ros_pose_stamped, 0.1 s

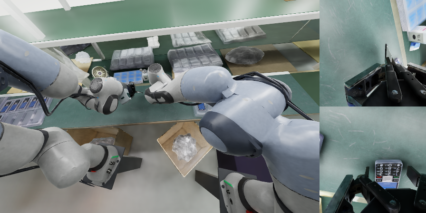R 525 164 14, 18 10 -98, -49 87 0, 76. L 461 312 110, 54 -9 -84, 83 -14 55, 3. Camera 57 -7 714, 45 16 -88, 19 -98 -8
right_pose: {position: {x: 0.5253, y: 0.1641, z: 0.0143}, orientation: {x: -0.252, y: 0.962, z: 0.025, w: 0.101}}
right_gripper: {position: 0.0764}
left_pose: {position: {x: 0.4612, y: 0.3121, z: 0.1103}, orientation: {x: 0.731, y: 0.619, z: 0.185, w: 0.217}}
left_gripper: {position: 0.0026}

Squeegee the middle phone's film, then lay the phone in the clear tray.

right_pose: {position: {x: 0.5248, y: 0.1629, z: 0.0165}, orientation: {x: -0.253, y: 0.962, z: 0.025, w: 0.100}}
right_gripper: {position: 0.0755}
left_pose: {position: {x: 0.4612, y: 0.3121, z: 0.1102}, orientation: {x: 0.731, y: 0.619, z: 0.185, w: 0.217}}
left_gripper: {position: 0.0000}
